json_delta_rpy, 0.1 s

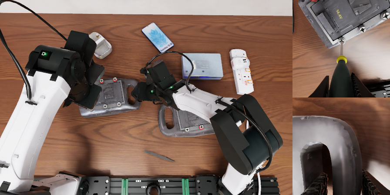R 341 55 42, 22 59 -78, 14 -81 -57, 33. L 258 211 213, 4 10 -99, -37 -92 -11, 20. Camera 64 34 792, 33 -1 -94, 0 -100 1

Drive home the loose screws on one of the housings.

{"right": {"grip": 0.00}, "left": {"position": {"x": 0.4, "y": 0.3, "z": 0.0}, "rotation": {"roll": 0.1, "pitch": 1.2, "yaw": -11.7}, "grip": 0.00}}
